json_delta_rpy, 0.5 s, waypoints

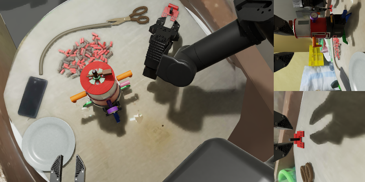R 478 -345 67, 40 -62 -67, 85 53 1, 31. L 284 170 212, 79 -59 -15, 60 80 3, 40. Camera 182 20 1005, 17 -13 -98, -61 -79 0

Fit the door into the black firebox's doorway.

{"right": {"position": {"x": 21.7, "y": -21.0, "z": -7.1}, "rotation": {"roll": -2.5, "pitch": -0.9, "yaw": -2.7}, "grip": 0.30}, "left": {"position": {"x": 0.2, "y": 0.0, "z": 0.1}}}
